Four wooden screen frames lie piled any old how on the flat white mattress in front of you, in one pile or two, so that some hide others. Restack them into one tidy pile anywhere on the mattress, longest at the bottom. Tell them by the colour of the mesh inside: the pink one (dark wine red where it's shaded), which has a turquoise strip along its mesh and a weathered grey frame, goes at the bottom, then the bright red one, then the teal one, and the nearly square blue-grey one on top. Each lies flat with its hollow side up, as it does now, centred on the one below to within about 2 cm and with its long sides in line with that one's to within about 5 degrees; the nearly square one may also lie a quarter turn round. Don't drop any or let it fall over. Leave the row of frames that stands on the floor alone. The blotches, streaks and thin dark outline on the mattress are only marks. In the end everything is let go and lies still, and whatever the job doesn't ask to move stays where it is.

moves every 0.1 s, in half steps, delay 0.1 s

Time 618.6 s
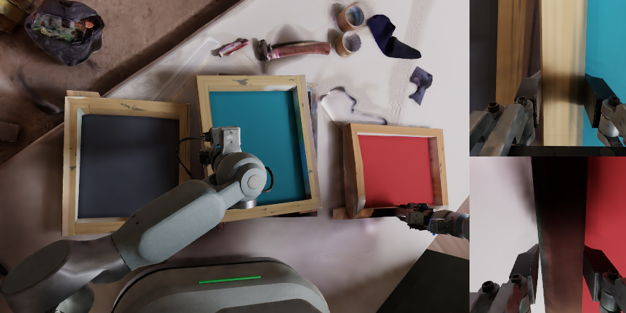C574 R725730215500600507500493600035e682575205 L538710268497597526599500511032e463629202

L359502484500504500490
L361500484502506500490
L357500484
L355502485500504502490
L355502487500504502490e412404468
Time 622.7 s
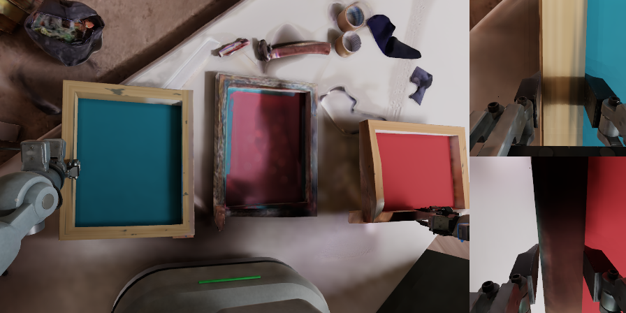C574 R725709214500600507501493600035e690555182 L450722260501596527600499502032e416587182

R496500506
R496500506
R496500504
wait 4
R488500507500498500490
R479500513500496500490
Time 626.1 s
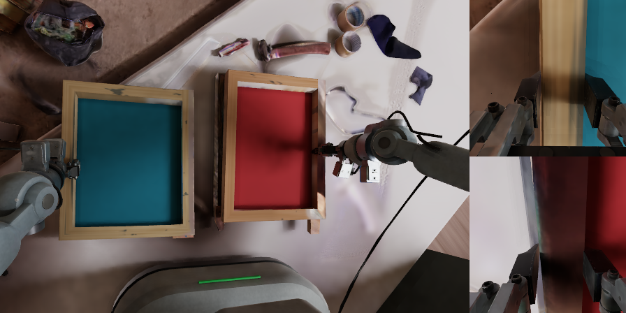C574 R633717268493600503400493504035e669564230 L450722260501596527600499502032e416587182

R498518498
R496510498
R496504500
hold
hold
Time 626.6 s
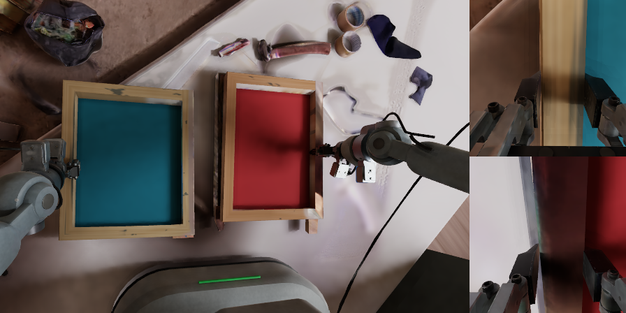C574 R633720268493600503400493504035e668566231 L450722260501596527600499502032e416587182

hold
R496500498
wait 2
R498500498500498500536
R498500498500498500536
R502500498500500500532
R510502496498500498513
R510490496 L500484500
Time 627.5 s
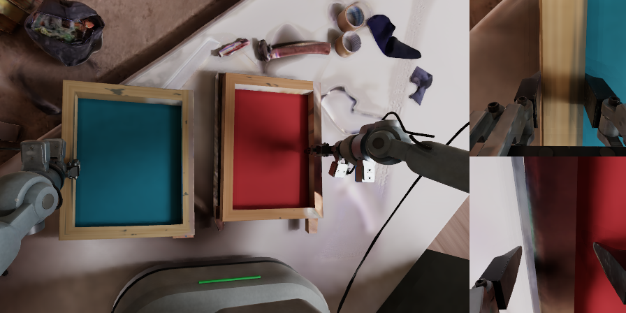C574 R632720268492600503400492504069e668566231 L450722260501596527600499502032e416586182

R508476498 L500470500
R506448498 L504436504
R506428496 L510412506
R504418498 L512404509
R502420498 L514410509
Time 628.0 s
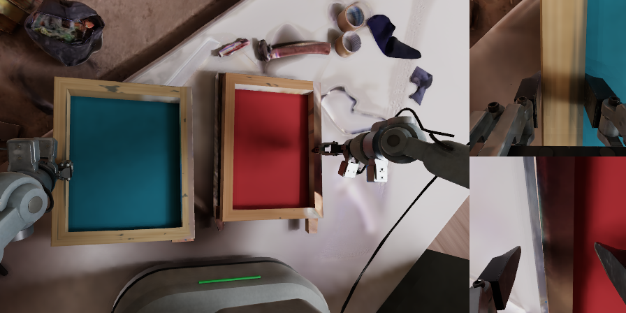C574 R634709268493600502400493504070e672559227 L448709259500597526600500502032e413577181

R502440498 L514434507
R500460498 L512454509
R502482494 L510478506
R502496494 L508490508
R504502494 L506494508
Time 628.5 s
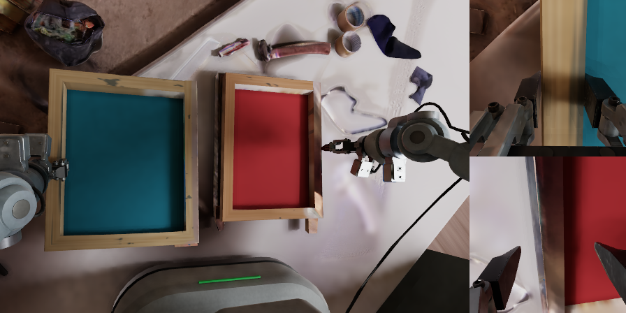C574 R634697269492600503400492504070e676553222 L449697259500596526600499502032e411568179

R504502494 L506496506
R504502494 L506496506
R504502494 L506496506
R502502496 L504496506
L502498504
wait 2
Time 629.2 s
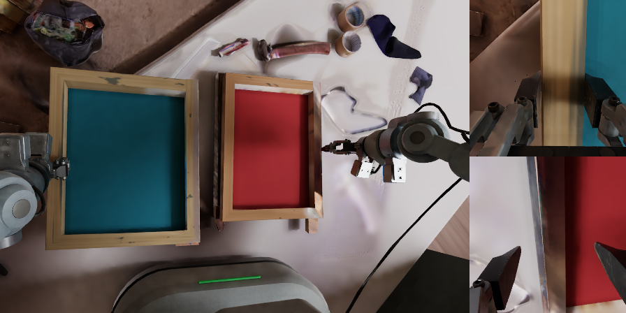C574 R634697268493600502400493504070e676553221 L450697260501596527600499502032e411569179

hold
R506498500500508502500 L512500501
R512496499500516502500 L526500503
R522490501500536504500 L556500505500502498490
R524486505498550506500 L578500506
R530484507498566508500 L605500511
R533482511500578510500 L623500512498504498490
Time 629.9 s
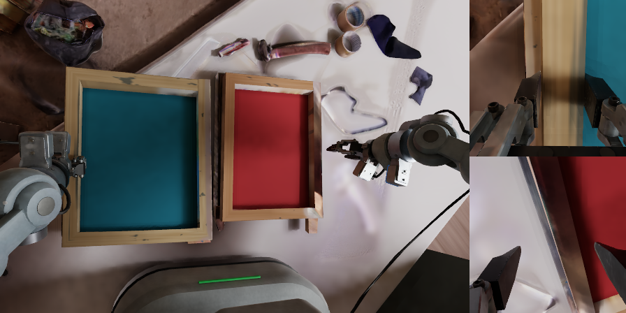C574 R638696266489599502406489534070e680553215 L460697261500596527600500502032e413576182

R534484508498582510500 L639500514
R530486507498582510500 L641500516
R528486507498580510500e523516439 L639500514500504498490
R528488501497580512500e521518437 L639502510e561584561
R524488503497582512500 L639500510498504498490e569574567
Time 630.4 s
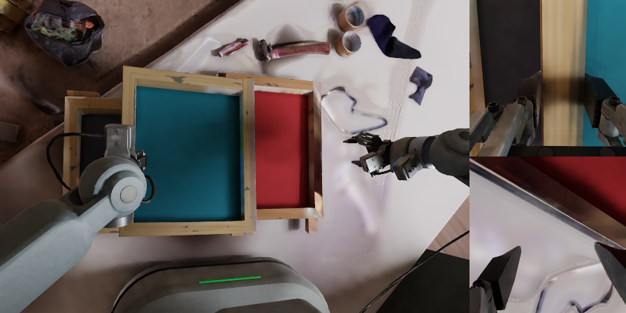C574 R646693267484598510456484588070e686555202 L492697265501597526600499500032e424599191

R526488503496582510500 L637500512498506498490
R524486503498582510500 L635502514
R526486501498582510500 L635504512
R526486501496580510500 L635504512498504500490e596544578
R528486501496580510500 L635504512e598530584
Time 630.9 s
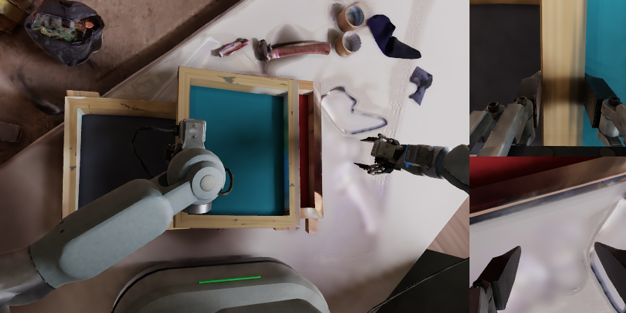C574 R652690266485597518531487594070e689556190 L525698268502597525600498498032e444616206

R528486503498580510500 L621502517
R530488499496580510500 L615504513498502500490
R532486499496574510500 L590520508
R534484500496570508500 L570532507e560500541
R530486501498556506500 L536546504e534492535
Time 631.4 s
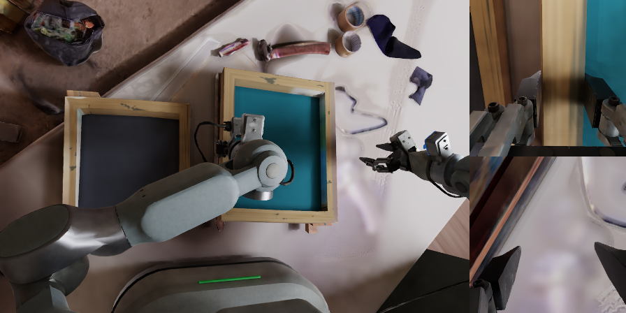C574 R659686266491597524587496549070e690556182 L553700271504597523600497497032e466623219

R524488501498542504500 L520546503
R518492499498528502500 L508542500
R514494501500516502500 L504534498
R506496500500508502500 L504526494e506496510
R504496502 L506518494e505492512
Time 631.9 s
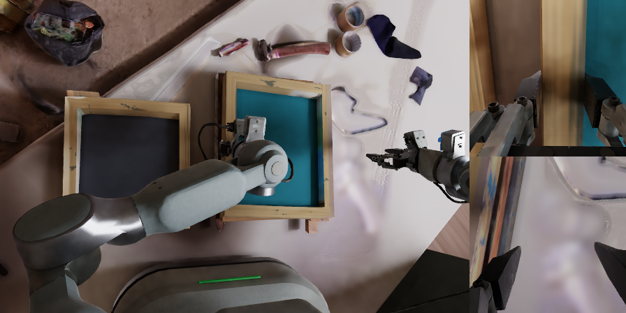C574 R664685266494597524598500522070e690555179 L556709272503597523600498497032e471622223

R502498504 L506508498
R504498504 L504502500
R504498502 L506500500
R502498502 L506498498
L506498498
L506498498
L506498498
L506498500
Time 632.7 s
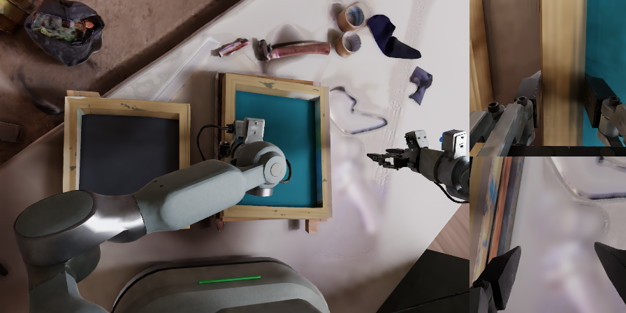C574 R664684266494597525598500521070e690555179 L557711272503597523600498497032e471621224

L502500500
hold
hold
hold
L500500500500502500538
L500500500500502500538
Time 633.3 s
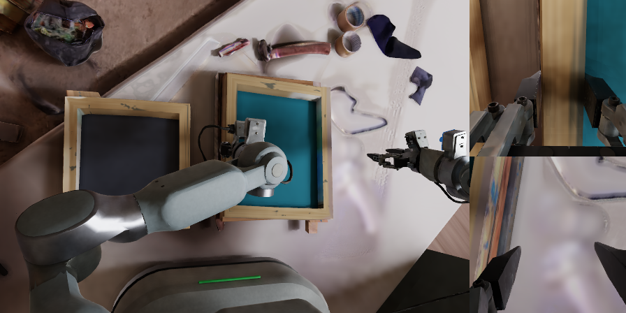C574 R664684266495597525598500521070e690555179 L557711271503597523600498496034e471621224

L496502500500500502533
L490506498498500504515
L494506496
L496504496
hold
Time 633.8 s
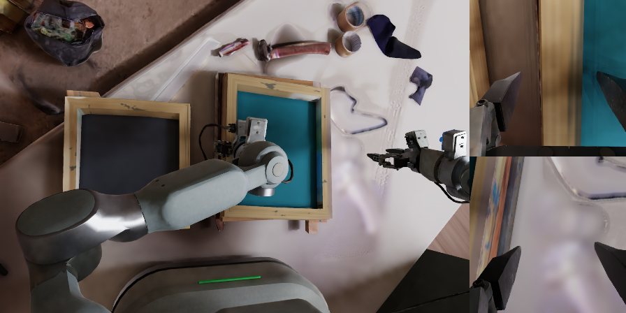C574 R664684266495597525598500521070e690555179 L558710272503597523600498496069e471621225

hold
R484502501 L500490498
R468502499 L500476498
R426504497500500500500 L502448502
R396508493 L500428506
R363512488500500502500 L490422506
R353512487500502502500 L480422501e461462526
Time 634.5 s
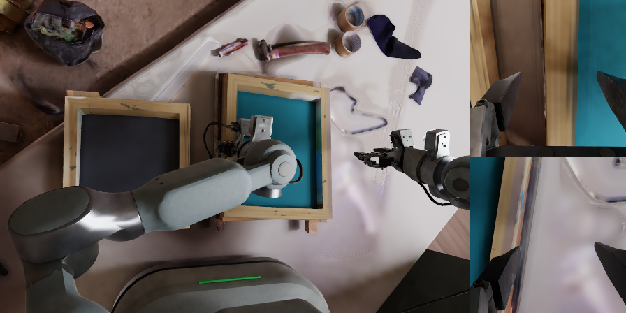C574 R650685266496597526598499518070e689557186 L557701271502597522600499496069e469619226

R347512483498502502500 L454438498504500498500e439452519
R347512485498502502500 L438448499506500500500
R349512487498502500500 L411460486504500500500
R349510489500504500500e454568594 L401460482504502500500
R349510489500504502500e444580587 L389462483506500500500e392436463
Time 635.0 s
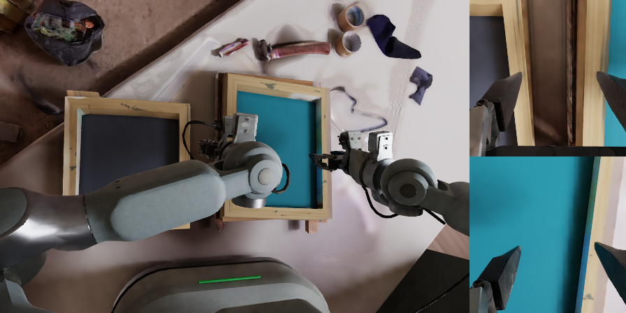C574 R614687264499597526599498513070e682564209 L540688270502597525600499496069e452609225

R347512485498506504500 L393462479506500498500e394428455
R351512487500504502500 L387462481506502500500
R353512491500504502500 L389462481506502500500
R357512490498506500500e395584571 L389460483508500500500
R356510495500506500500e385584561 L389462483508500502500
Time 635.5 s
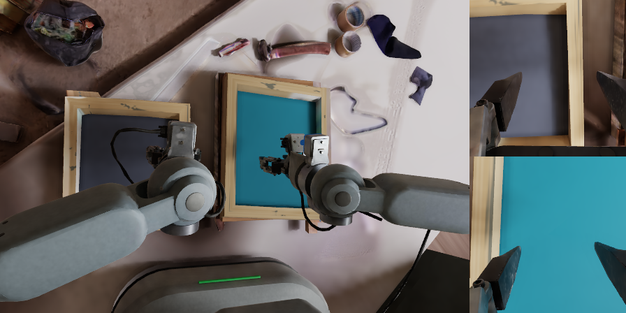C574 R578690262500597525600498508070e661583231 L511679265502595530600499496069e427591211

R354512493500506502500 L389464481506502502500
R358514492500506502500 L389464481506500500500
R370526494500506500500 L385462481506500502500
R382538495 L385464481506500502500
R406568496500504500500 L393466483
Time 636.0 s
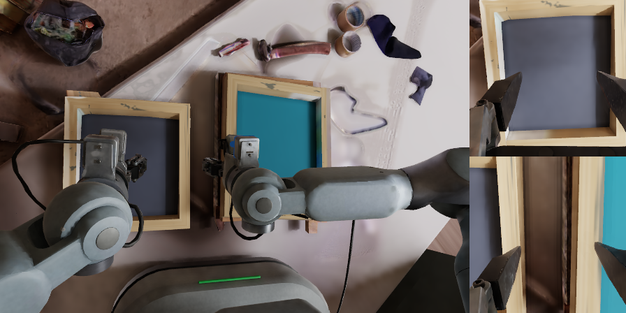C574 R542693260500597526600499503070e631600243 L483670261502594535600499495069e412567188

R422592498 L397470483502498502500
R454596496498504498500 L421474490
R470586495 L434480491502500502500
R488562503 L458488496
R492542498 L468492495
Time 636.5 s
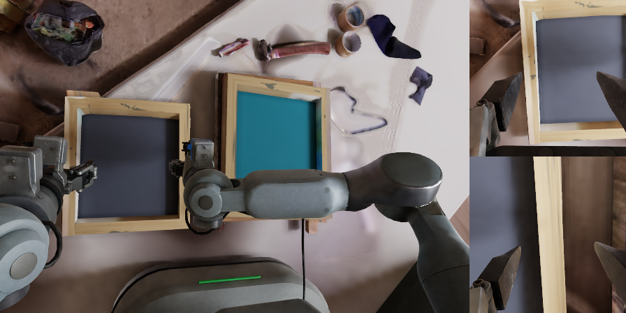C574 R527712259500597525600500501070e613610241 L463664258502593537600500496069e410548171

R496520500 L488498497
R498508498 L492500498
R498504498 Le500490504
hold
hold
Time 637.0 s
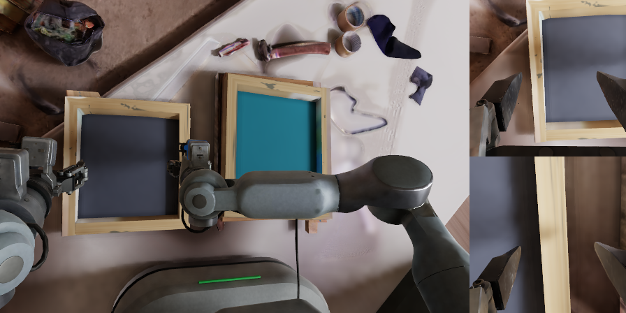C574 R526716259501597525600499501070e611611240 L460663258502593537600500496069e410545169

hold
hold
hold
hold
hold
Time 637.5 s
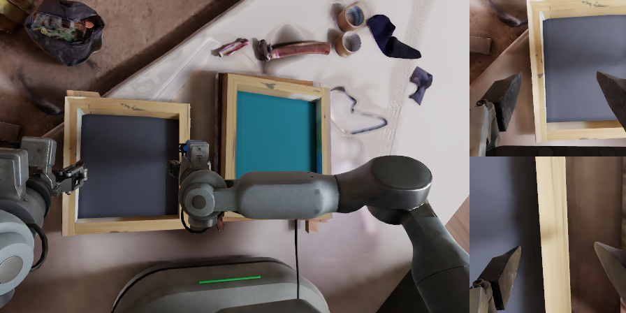C574 R526716259501597525600499501070e610612240 L460663258502593537600500496069e410545170

R500514500
R500528498
R502548496
R500560498
R504556498e486536467
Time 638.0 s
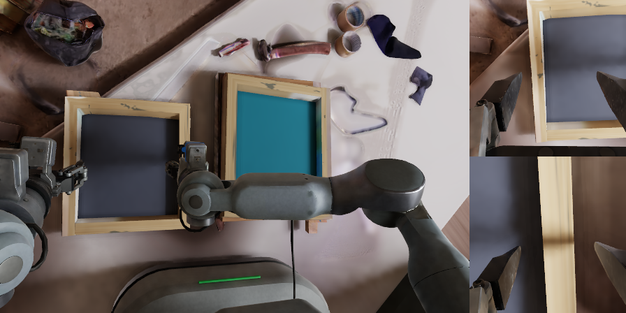C574 R525723259500597525600500501070e609614238 L460663258502593537600500496069e410545170

R506548500e492536464
R504532496
R502520500
R498508504
hold
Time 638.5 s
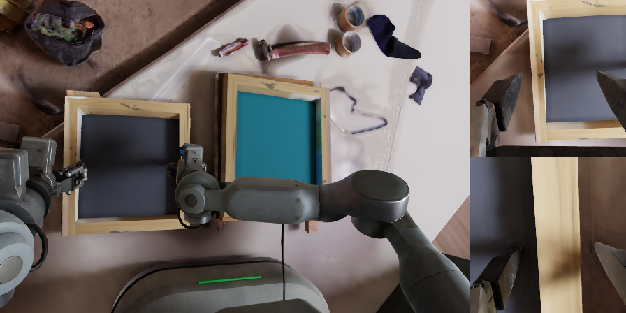C574 R526732259501597525600499501070e607619233 L460663258502593537600500496069e410545170

hold
hold
hold
R500498500502500500460
R500500500502500500460
R500500498500500500460
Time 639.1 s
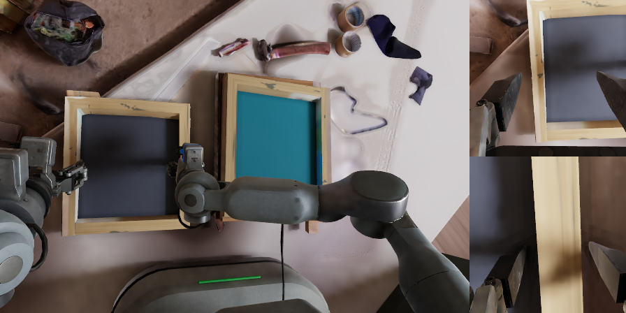C574 R526732259501597526600499501050e607619233 L460663258502593537600500496069e410545170

R500500498500500500460
R498500498500500500465
R500500498500500500465
R500500498500500500465
R500486498
R500470498
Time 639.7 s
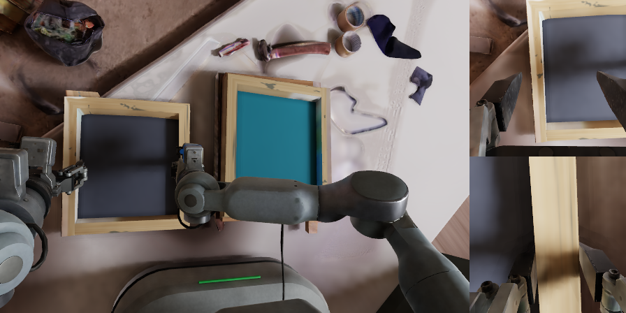C574 R526732259501597526600499501036e607619233 L460663258502593537600500496069e410545170

R496436504500500504490
R492410510502500508490e542488508
R489394515502500510490e544486508
R480388509503502512490
R480384507503500512490
